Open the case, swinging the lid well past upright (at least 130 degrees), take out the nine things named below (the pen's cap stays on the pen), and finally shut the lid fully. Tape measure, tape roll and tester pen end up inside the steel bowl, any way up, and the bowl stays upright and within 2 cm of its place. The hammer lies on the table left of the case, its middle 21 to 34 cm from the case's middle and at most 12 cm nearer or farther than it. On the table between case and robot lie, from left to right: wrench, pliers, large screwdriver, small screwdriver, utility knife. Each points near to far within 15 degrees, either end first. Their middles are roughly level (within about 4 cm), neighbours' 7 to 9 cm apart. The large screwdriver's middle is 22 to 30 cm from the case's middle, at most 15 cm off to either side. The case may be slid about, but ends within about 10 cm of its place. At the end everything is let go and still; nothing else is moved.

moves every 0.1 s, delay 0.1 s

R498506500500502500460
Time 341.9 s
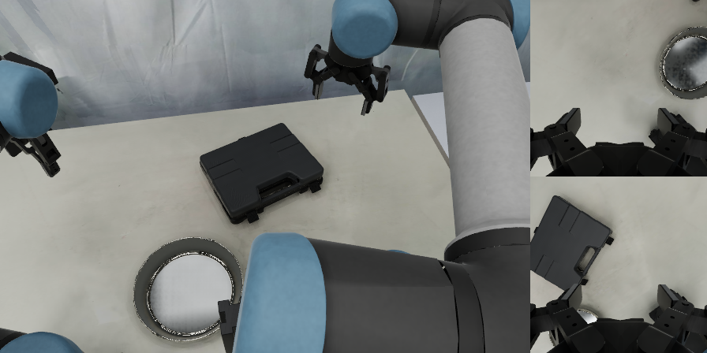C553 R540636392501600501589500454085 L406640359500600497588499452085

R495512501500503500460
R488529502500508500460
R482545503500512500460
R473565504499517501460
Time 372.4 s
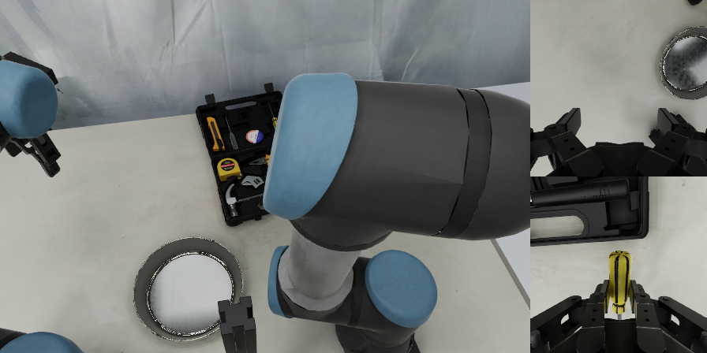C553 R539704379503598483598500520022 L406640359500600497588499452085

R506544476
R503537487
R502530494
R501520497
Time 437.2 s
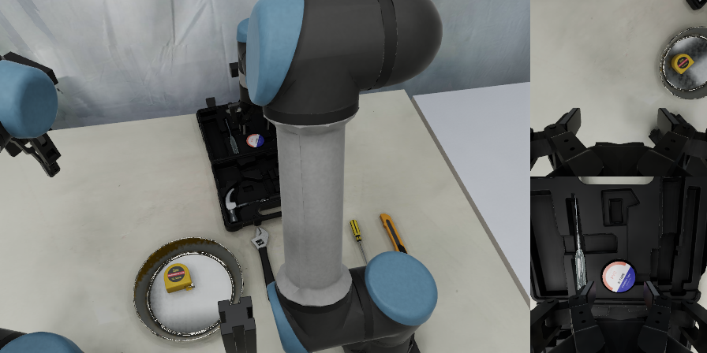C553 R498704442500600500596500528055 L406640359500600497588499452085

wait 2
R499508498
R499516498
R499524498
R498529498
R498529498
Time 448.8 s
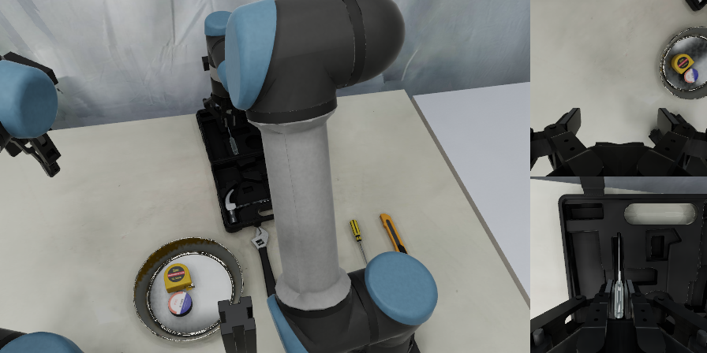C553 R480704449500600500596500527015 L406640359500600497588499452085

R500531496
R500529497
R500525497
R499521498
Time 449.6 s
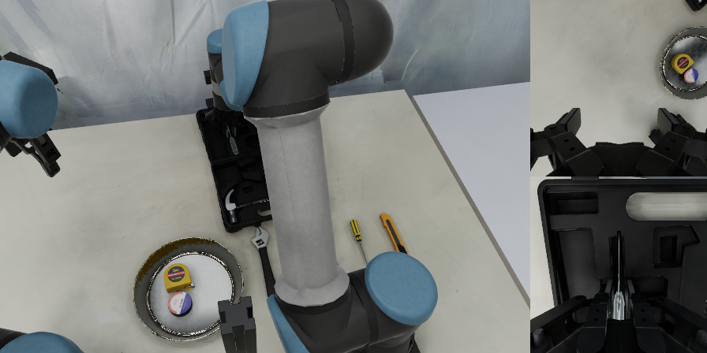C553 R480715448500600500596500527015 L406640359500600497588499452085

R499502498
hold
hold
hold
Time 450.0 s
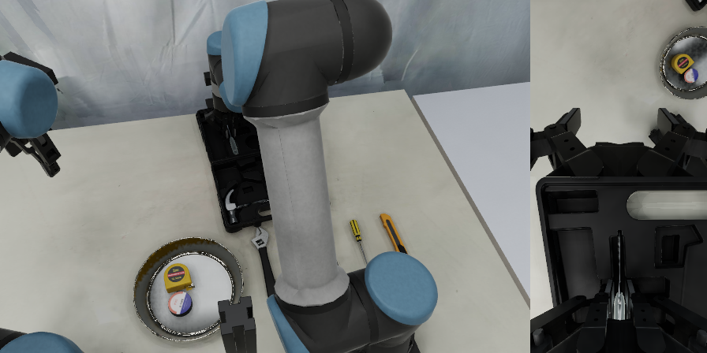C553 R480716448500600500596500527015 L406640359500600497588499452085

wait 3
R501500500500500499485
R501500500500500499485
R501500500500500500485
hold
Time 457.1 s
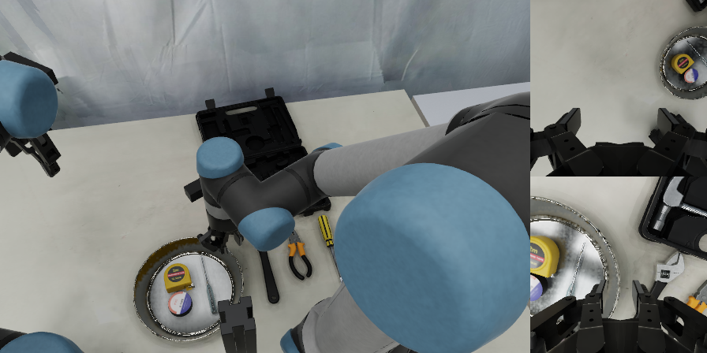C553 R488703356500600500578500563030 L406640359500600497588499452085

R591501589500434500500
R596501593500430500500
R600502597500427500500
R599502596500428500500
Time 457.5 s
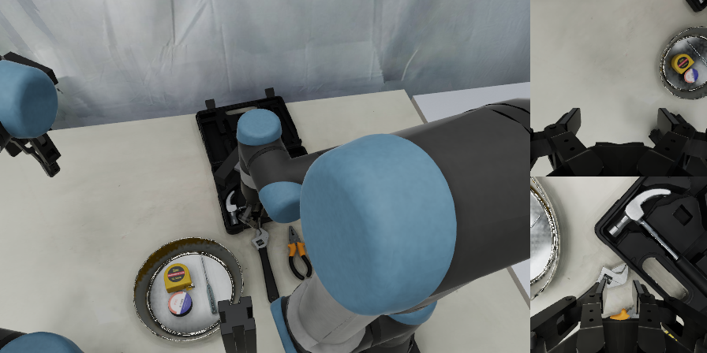C553 R504703373500600500545500589030 L406640359500600497588499452085

R597502594500430500500
R586501583500439500500
R574501571500448500500
R557501553500461500500
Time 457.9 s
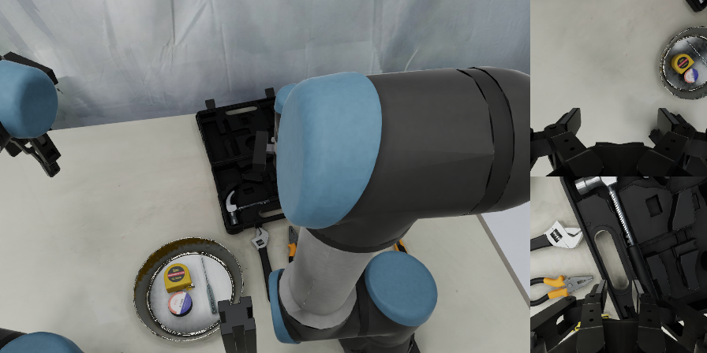C553 R521703390500600500502500600030 L406640359500600497588499452085

R539500535500474500500
R523500520501486500500
R512499511501493500500
R506499506501497500500
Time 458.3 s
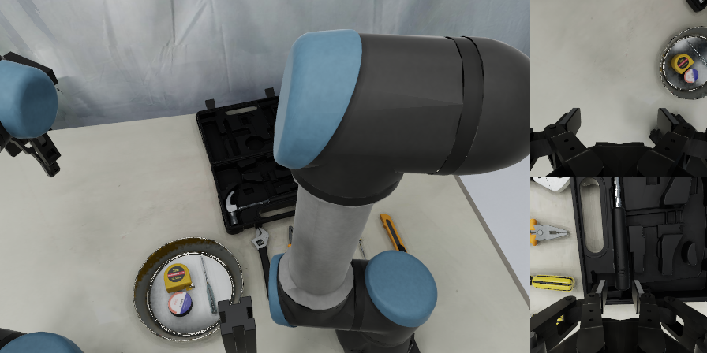C553 R531704400500600500476500597030 L406640359500600497588499452085

R504499504
R502499503
R501499502
hold
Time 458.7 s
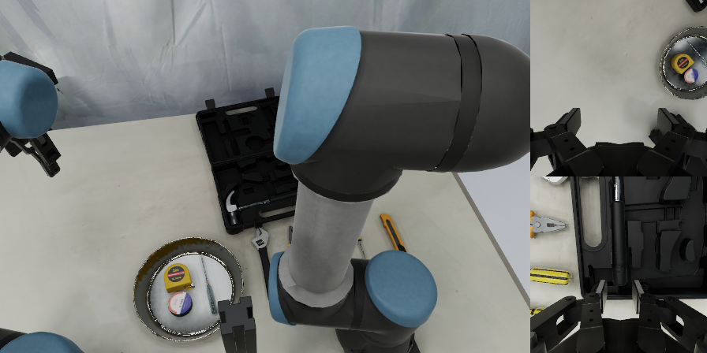C553 R532704401500600500473500596030 L406640359500600497588499452085

hold
hold
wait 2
R500506499
R500511498
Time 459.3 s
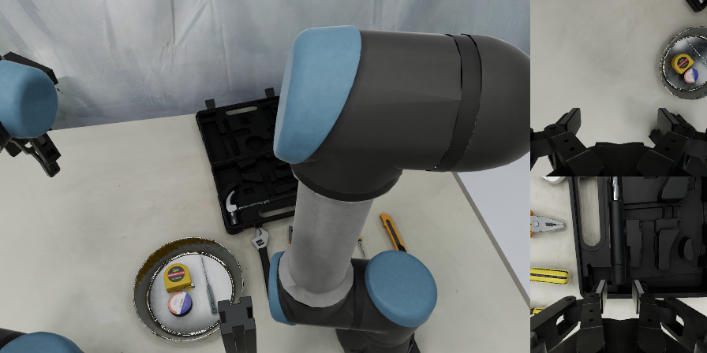C553 R533703401500600500474500597030 L406640359500600497588499452085

R501523498499499500500
R501533497
R501534497
R501532497
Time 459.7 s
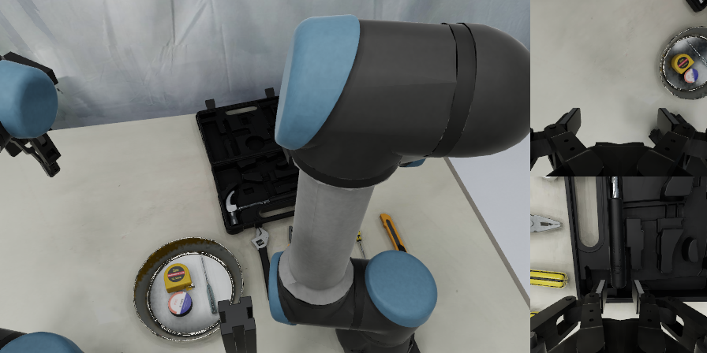C553 R533708401500600500474500596030 L406640359500600497588499452085

R501527498
R501523498
R501516498
R500511498
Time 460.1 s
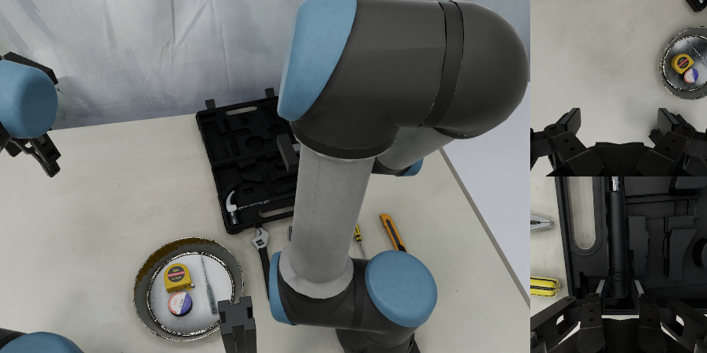C553 R533714401500600500473500596030 L406640359500600497588499452085

R500506498
R500504498
R500503498
R500502497
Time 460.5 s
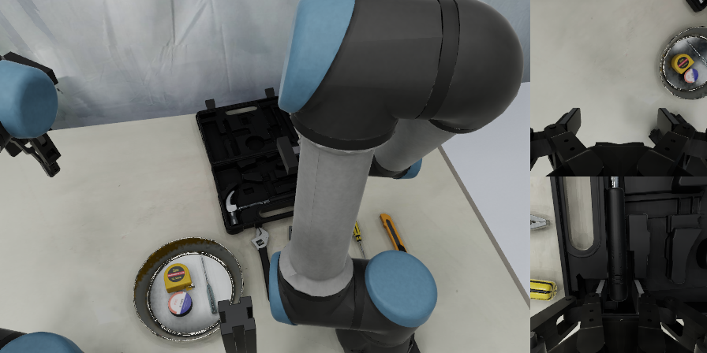C553 R533716401500600500473500596030 L406640359500600497588499452085

R500502498
R500501498
hold
hold
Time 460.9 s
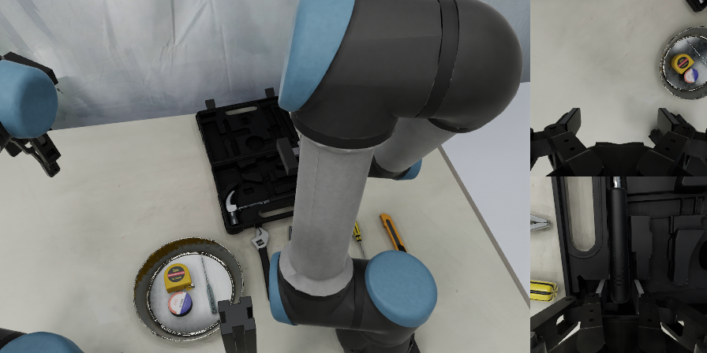C553 R533717401500600500473500596030 L406640359500600497588499452085

hold
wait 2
R501499500500498500470
R501500500500496500470
R501500500500496500470
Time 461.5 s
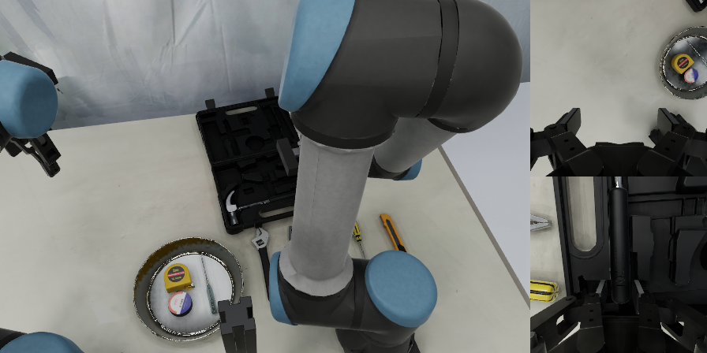C553 R533717401500600500473501596030 L406640359500600497588499452085

R500500501
R500500500500499500478
R500500500500500500478
R500500500500500500478
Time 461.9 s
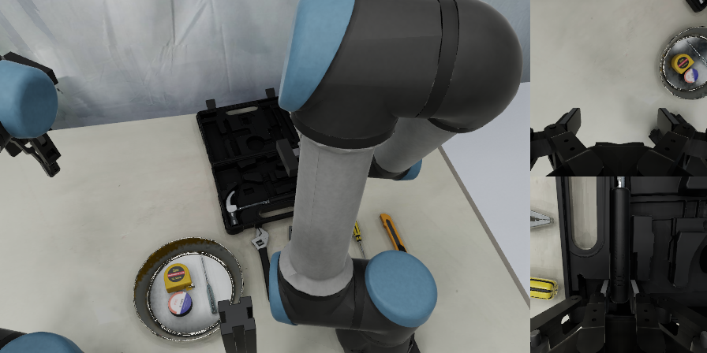C553 R533717401500600500470500595022 L406640359500600497588499452085

hold
R500494500
R499488500
R497471499
R494455500
R484435497
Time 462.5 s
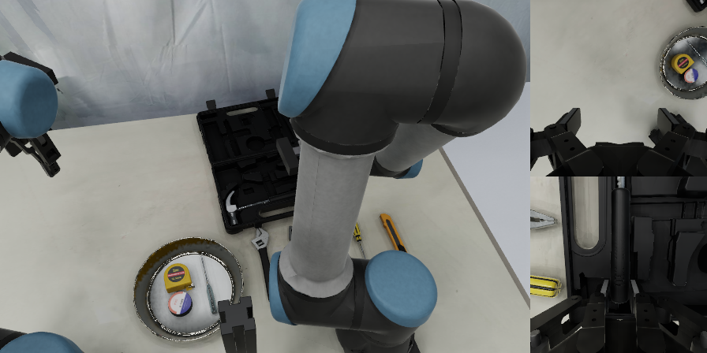C553 R533714400500600499470501595022 L406640359500600497588499452085

R475419494
R462411490
R451408486
R448415485
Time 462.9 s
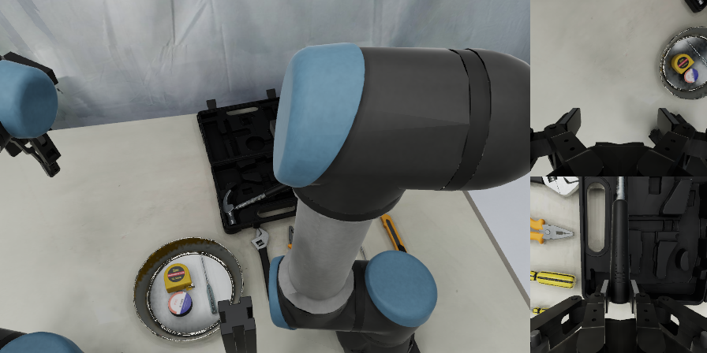C553 R527697399500600499470501595022 L406640359500600497588499452085

R448424484
R460424488
R471423492
R468428499501491501490
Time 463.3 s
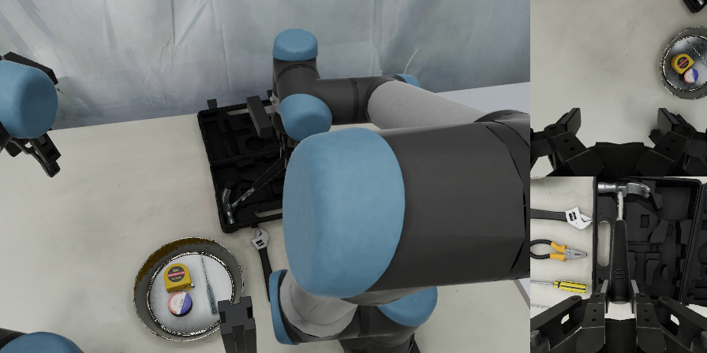C553 R516678396500600499470501595022 L406640359500600497588499452085

R461434504501482501490
R441449511501467501490
R422463516501455501490
R407477520500446501490
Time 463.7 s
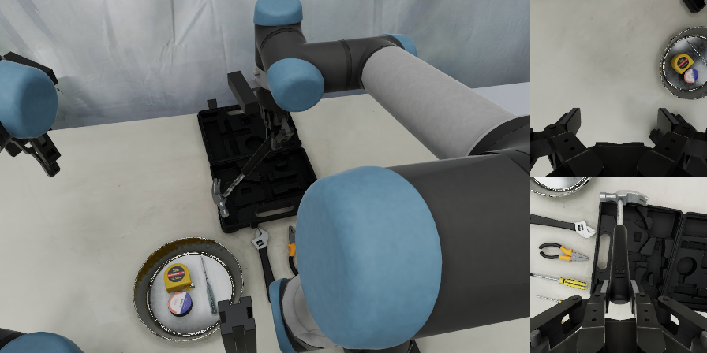C553 R507663396500600499457501590022 L406640359500600497588499452085

R397487522500441500490
R392493523500438500490
R389497523500436500490
R388499523500436501490
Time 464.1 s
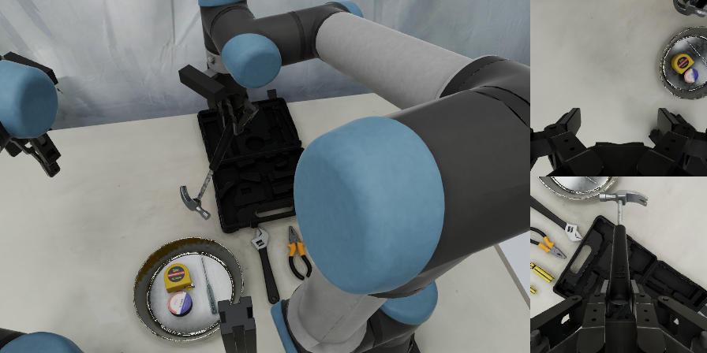C553 R484659401500600499421501561022 L406640359500600497588499452085

R388501523500435501490
R396510521500440501490
R405518519500446501490
R429524513500460500490
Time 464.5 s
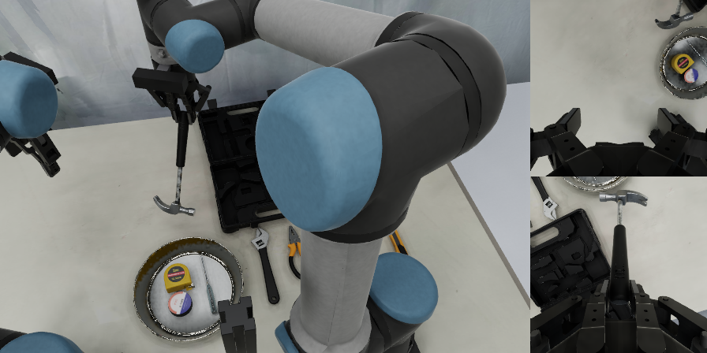C553 R458660407500600499401500512022 L406640359500600497588499452085

R451527509500473500490
R471521505500484500490
R484515503500492500490
R491508501500496501490
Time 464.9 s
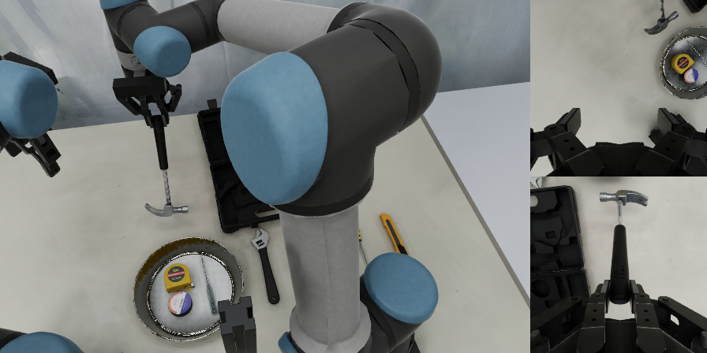C553 R445665409501600499401500485021 L406640359500600497588499452085

R495503501
R496501501
R497500500
R498500500
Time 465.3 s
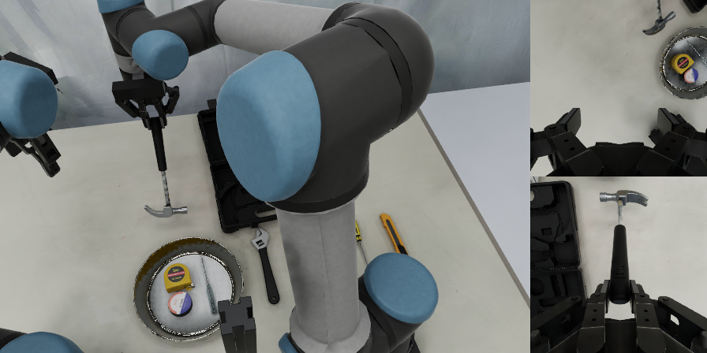C553 R444667410500600499401500483021 L406640359500600497588499452085

hold
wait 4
R500507502
R499515503
R498531510
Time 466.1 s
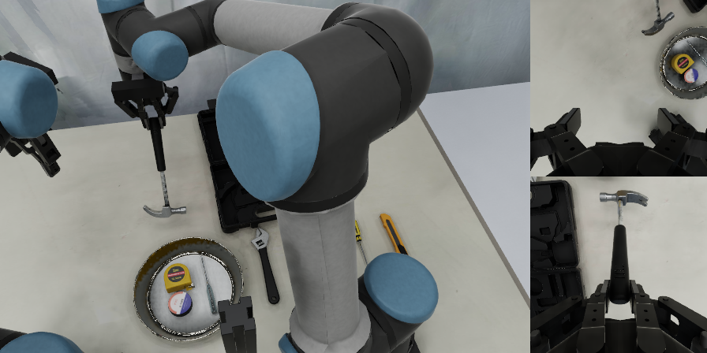C553 R443667410500600499402499483021 L406640359500600497588499452085

R498546515
R496552529
R495554542
R494555550
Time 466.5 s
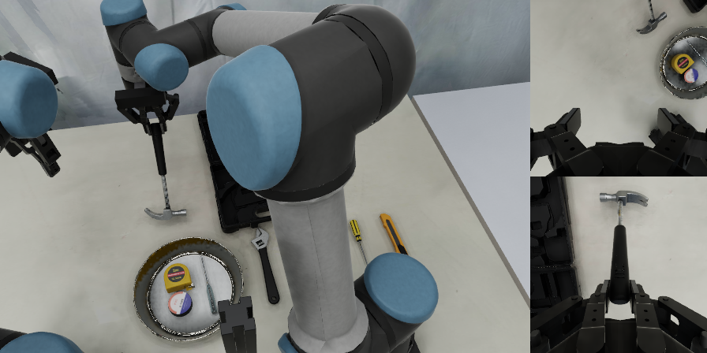C553 R442676413499600499402499482021 L406640359500600497588499452085

R493555555
R494558554
R494561552
R495566546
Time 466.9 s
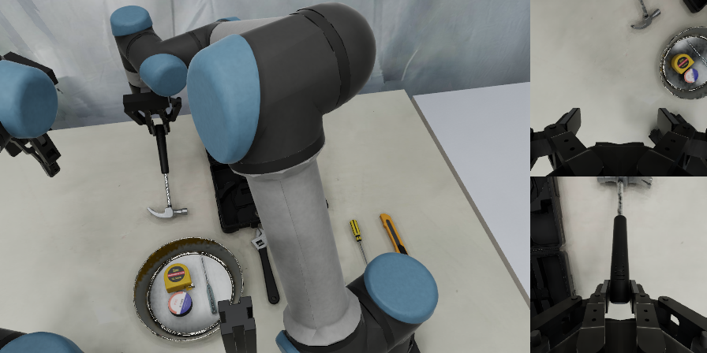C553 R439689425500600499402499482022 L406640359500600497588499452085

R496570541
R498568531
R499566523
R500554516
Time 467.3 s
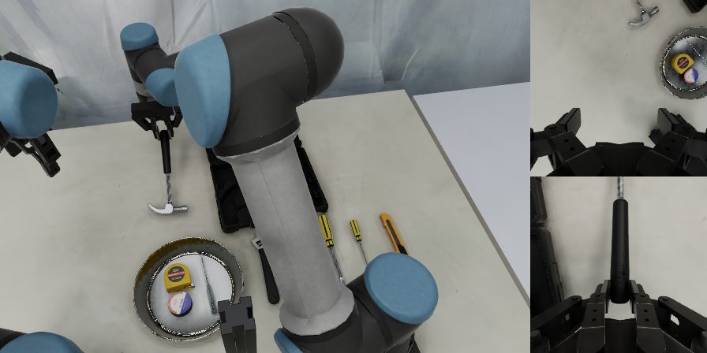C553 R438705435500600499402499482022 L406640359500600497588499452085

R501544510
R502530506
R502519504
R502510503
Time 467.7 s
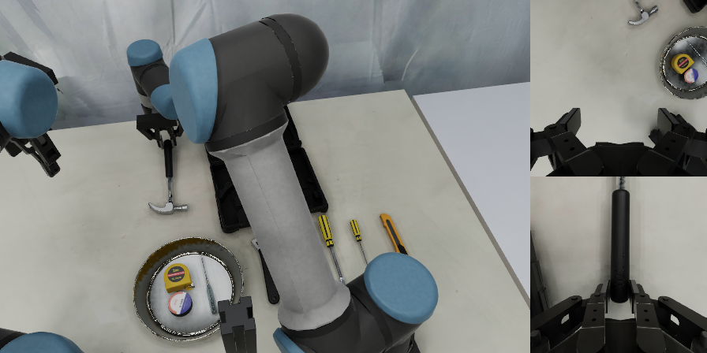C553 R437716438500600499402499482022 L406640359500600497588499452085

R503506502
R503503502
R503502501
R502502501
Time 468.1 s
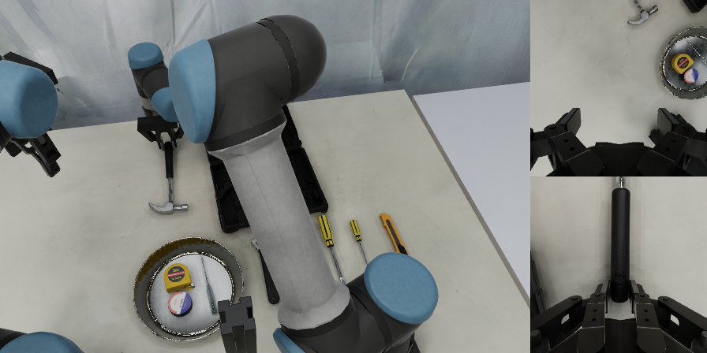C553 R437717438500600499402499482022 L406640359500600497588499452085

R502501501
hold
hold
hold
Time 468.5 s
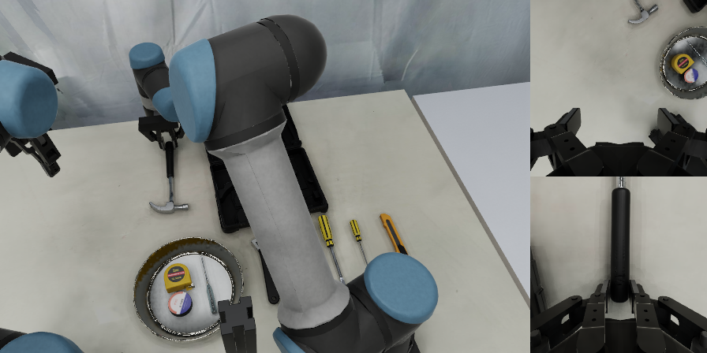C553 R438718439500600499402499483022 L406640359500600497588499452085

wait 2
R500500499500500499514
R500500499500500499512
R500500499500500500512
R499500499500500500512
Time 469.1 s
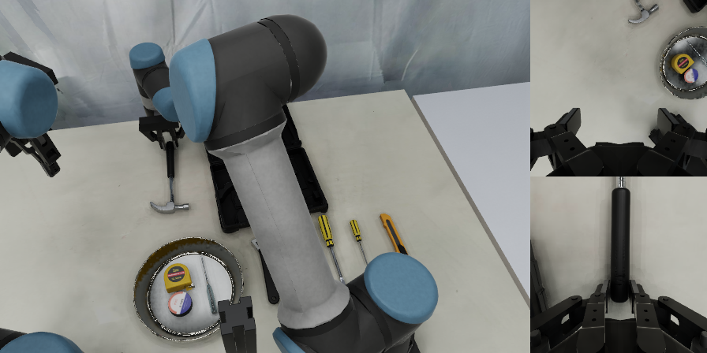C553 R438718439500600499402500483025 L406640359500600497588499452085

R499500499500500500505
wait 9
R500493500
R500487500
R503473503501502500500
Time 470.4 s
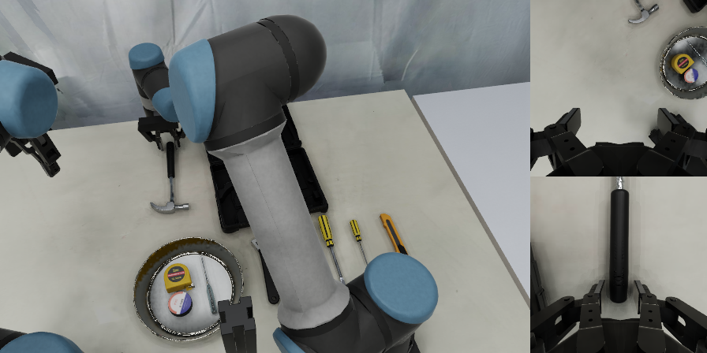C553 R438718438500600499402500483033 L406640359500600497588499452085

R505460506501505500500
R519456518501517501491
R534457529502529501491
R553466543502545501491
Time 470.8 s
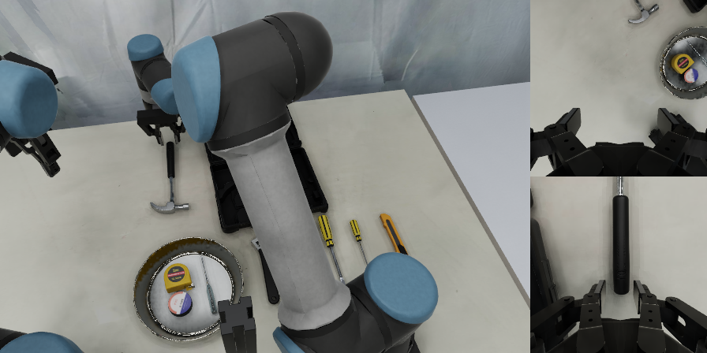C553 R440711439501600499401500488033 L406640359500600497588499452085

R567476554502557501490
R578485561502565501500
R584491565502570501500
R587494566502572501500
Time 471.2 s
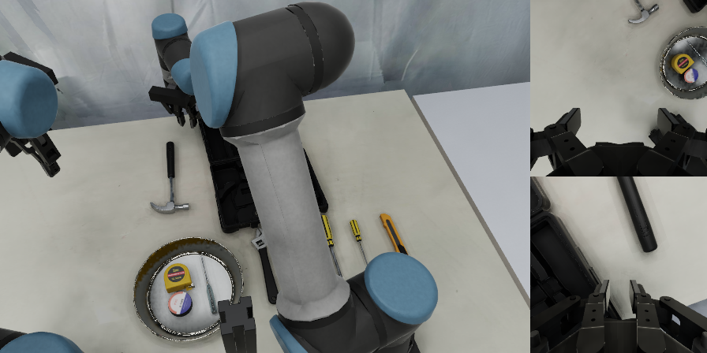C553 R454706451500600500405500530023 L406640359500600497588499452085

R588496567502573502500
R581496562502567502500
R575498557502561502500
R559499546501548502500
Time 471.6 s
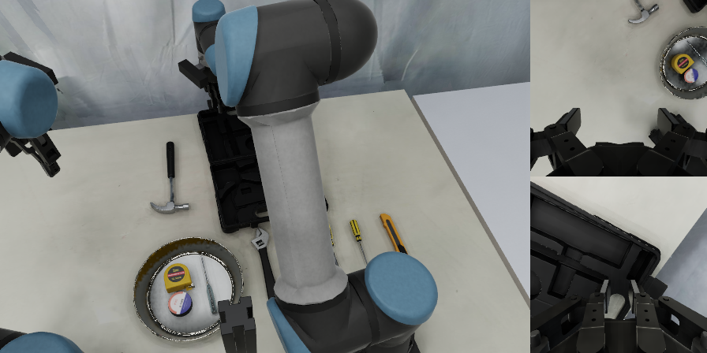C553 R474705466499600502438498578023 L406640359500600497588499452085

R546499536501537501500
R530499524501524501500
R518499515500514501500
R510499508500507500500
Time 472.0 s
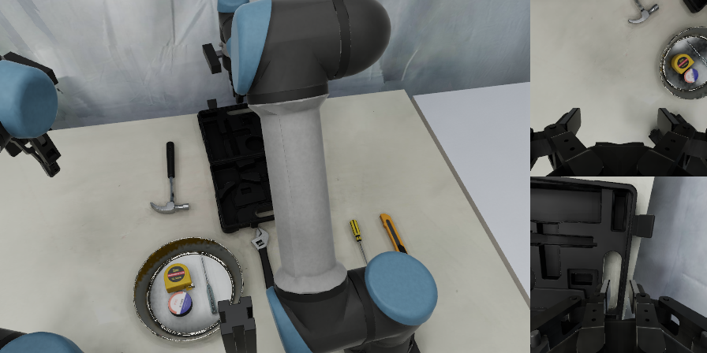C553 R485705475499600503467497595023 L406640359500600497588499452085

R506499505500504500500
R503500503
R503500502
R502500502
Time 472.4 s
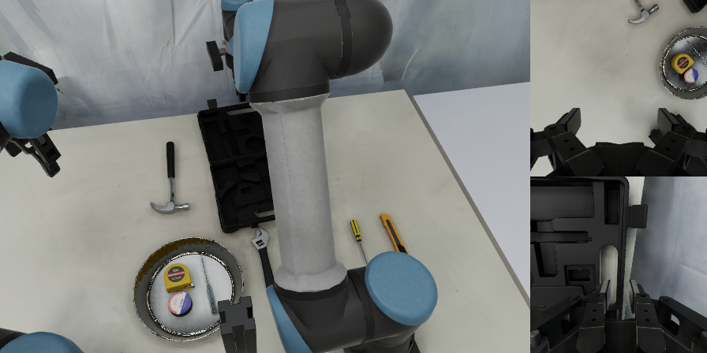C553 R487705477499600503472497596023 L406640359500600497588499452085

R502500501
hold
hold
hold
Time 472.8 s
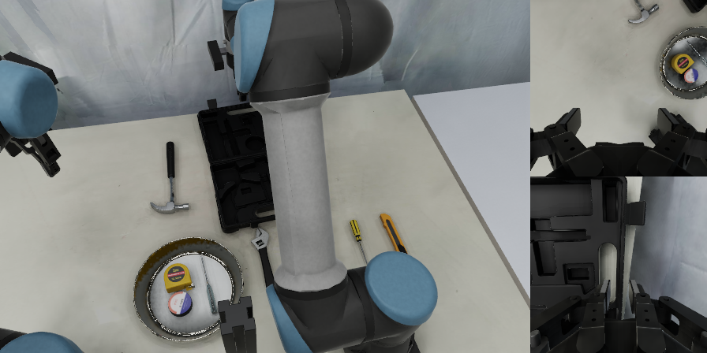C553 R487705477499600503473497596023 L406640359500600497588499452085

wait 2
R501506500
R502513500500502500500
R503525500
R503536500500503500500
R503536500
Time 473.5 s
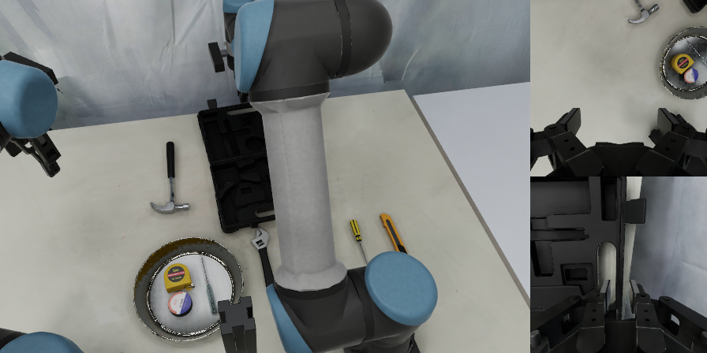C553 R488707477499600503473497596023 L406640359500600497588499452085

R502534500
R501524500
R501516499
R501510499
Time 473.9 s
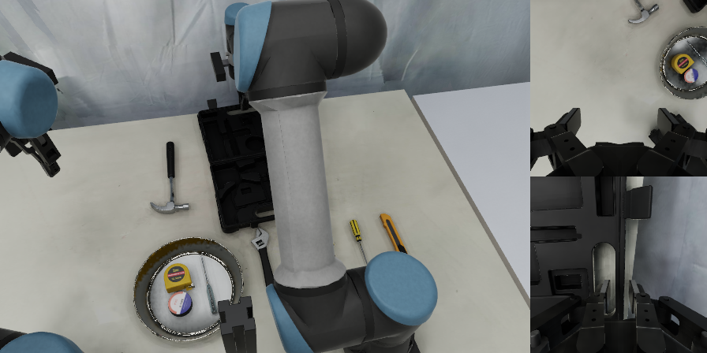C553 R488715478499600503475497597023 L406640359500600497588499452085

R500506499
R500504499
R500503499
R500502499
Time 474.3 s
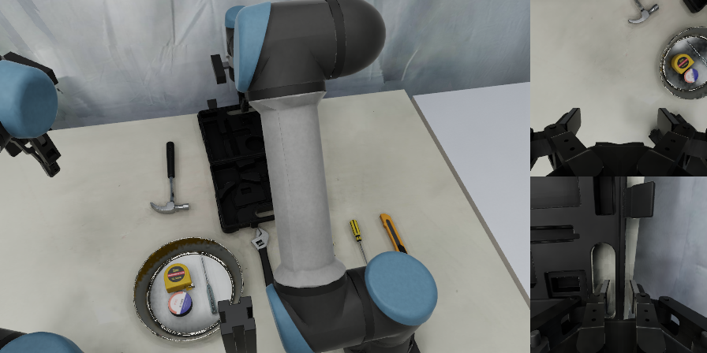C553 R488716478499600503475497597023 L406640359500600497588499452085

hold
hold
hold
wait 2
R500499500500500500478
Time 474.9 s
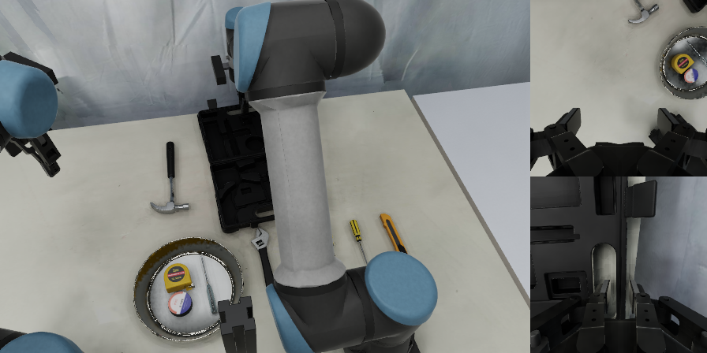C553 R488717477499600503475497597023 L406640359500600497588499452085

R500499500500500500478
R500499500500500500478
hold
R500500500500500500490
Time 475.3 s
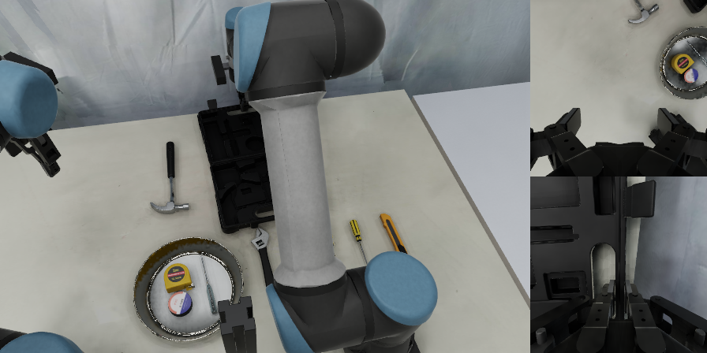C553 R488717477499600503475497597009 L406640359500600497588499452085

R500500500500500500491
R500500500500500500491
R500494500503500501491
R500489500506500502491
R500475499513500503491
R500463499519500505491
R502445494529500507491
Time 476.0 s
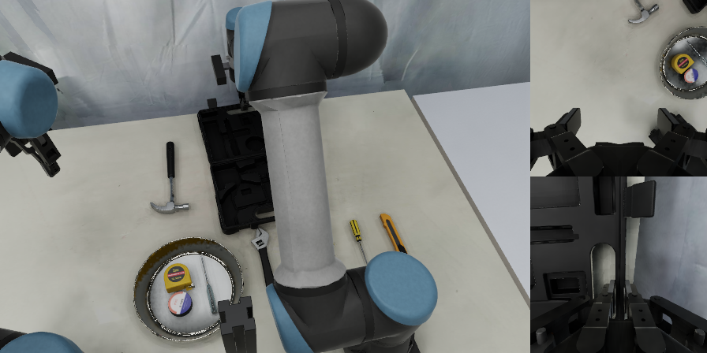C553 R488715477498600507475492597009 L406640359500600497588499452085

R503431489537500509491
R505421479544500511491
R507415471548500512491
R510415460551500513491
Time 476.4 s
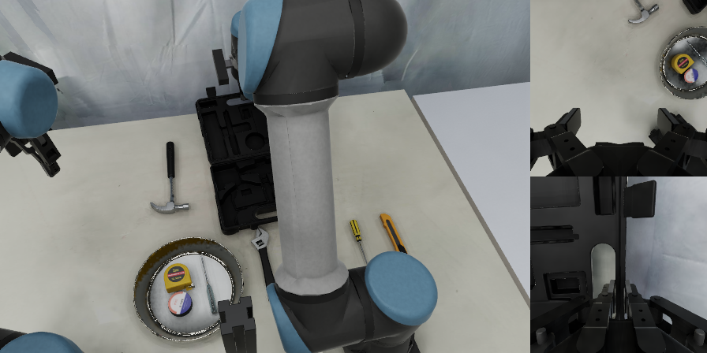C553 R489701475491594534477465591009 L406640359500600497588499452085

R512417451552500513491
R514423441552500513491
R516428434552500513491
R518438426552500513491
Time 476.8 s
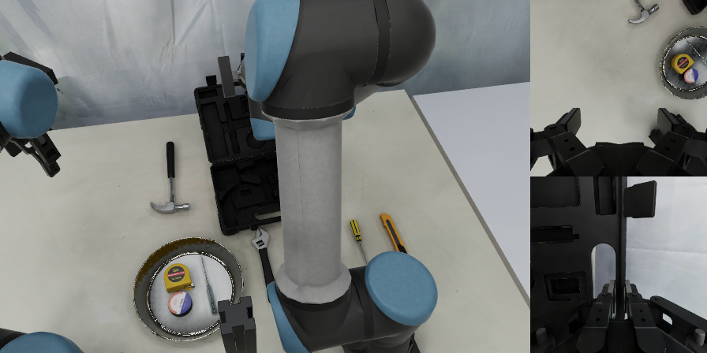C553 R492682465482570570483428568009 L406640359500600497588499452085

R519445421552500513491
R519456421549500512491
R519465422547500511491
R516475433539500509491
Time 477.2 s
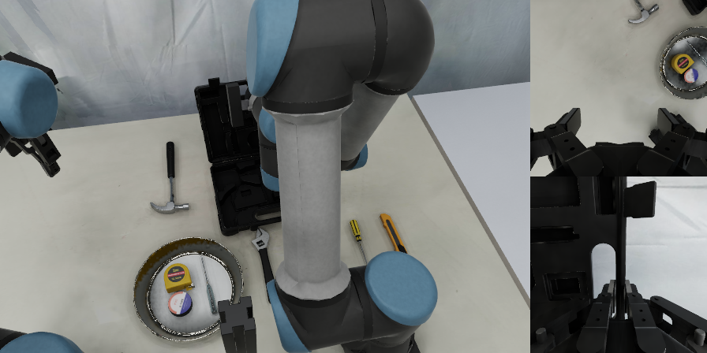C553 R495670450477536591492407535009 L406640359500600497588499452085

R514482444531500507491
R510489459522500505491
R506494474513500503491
R503497486507500502491
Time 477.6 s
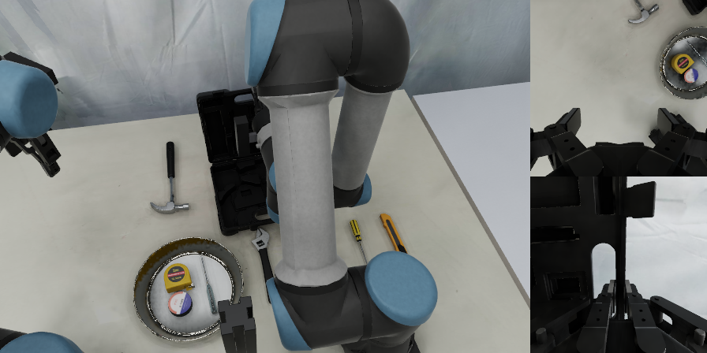C553 R499665436476508597498400508009 L406640359500600497588499452085

R501499493503500501491
R501499497
hold
hold
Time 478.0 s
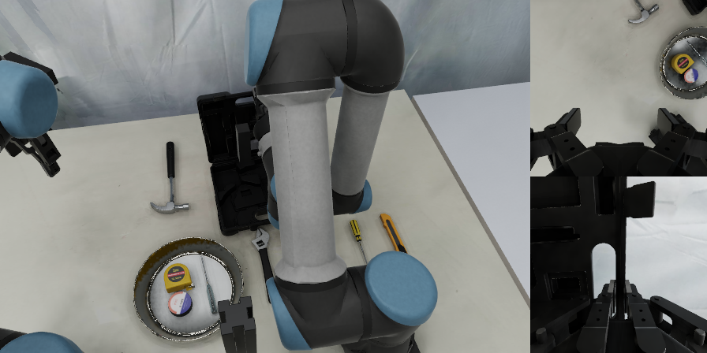C553 R499664434476504597499400504009 L406640359500600497588499452085

hold
hold
hold
R499500501495500499518
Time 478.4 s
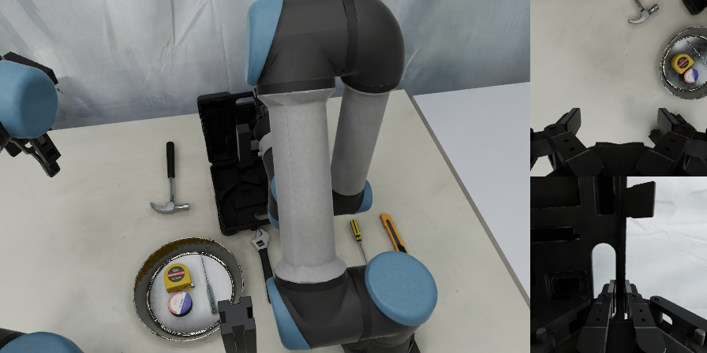C553 R500664434475504597499400504009 L406640359500600497588499452085

R499500501491500498518
R499500501480500495518
R500500501471500493518
R500500500464500491507
